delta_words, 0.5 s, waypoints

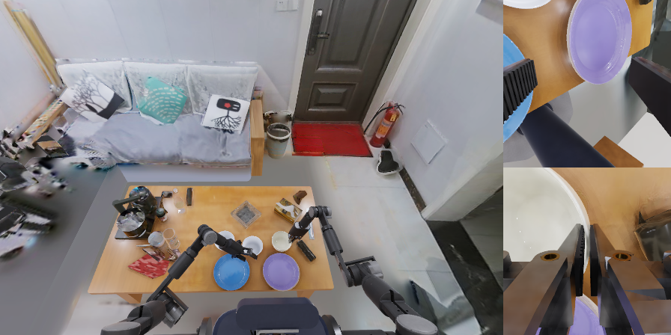R 260 1365 634, -19 98 0, 98 19 3, 4. L 17 1265 487, 65 75 -9, 74 -66 -12, 73. Camera 1423, 1 74 67, 100 -2 0

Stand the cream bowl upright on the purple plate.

R left 1 up 21 near 2 tipaway 0 close 4 L right 1 down 2 near 2 tipaway 0 open 2
